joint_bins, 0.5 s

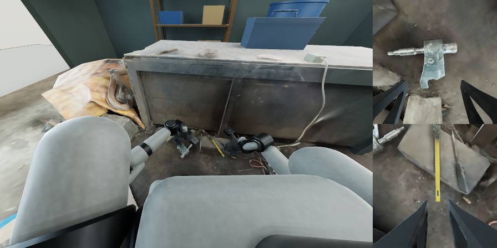R joints 22 46 2 -144 32 74 -4, 407 -193 177, 42 22 -88, 44 -90 -1, 28. L joints -15 27 -36 -101 -62 -4 -88, 484 76 133, -1 -1 -100, -76 65 1, 78. Torso joints 19. Base. Camera 64 59 738, 70 -1 -71, -1 -100 0

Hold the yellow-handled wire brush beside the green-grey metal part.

128 133 130 126 139 128 135 81 125 131 127 125 130 131 128 223 128 128 128 128
